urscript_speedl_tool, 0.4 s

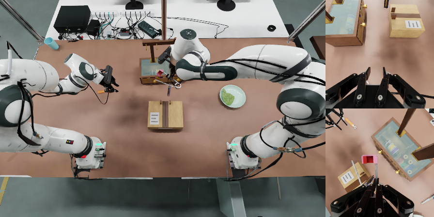R 44 784 525, -17 98 6, 58 5 81, 6. L -346 904 515, 46 89 -1, 0 -1 -100, 44. Camera 1027, -1 93 37, 100 1 0

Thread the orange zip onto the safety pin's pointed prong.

speedl(in_tool([0.000, 0.000, 0.000, 0.00, 0.00, 0.00]), a=5) # right
rq_move(254) # right
speedl(in_tool([-0.138, -0.012, -0.034, 0.04, -0.45, -0.15]), a=5) # left
rq_move(129) # left
